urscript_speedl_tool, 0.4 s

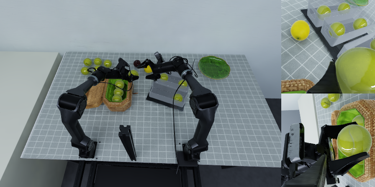R 13 689 570, -84 51 18, 50 86 -13, 91. L -48 740 586, 77 53 35, 55 -28 -79, 61. Camera 934, -1 86 52, 100 1 0

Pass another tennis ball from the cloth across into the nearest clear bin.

speedl(in_tool([0.003, 0.005, 0.028, 0.00, 0.00, 0.00]), a=5) # right
rq_move(19) # right
speedl(in_tool([-0.003, 0.002, 0.004, 0.01, -0.01, -0.01]), a=5) # left
rq_move(178) # left
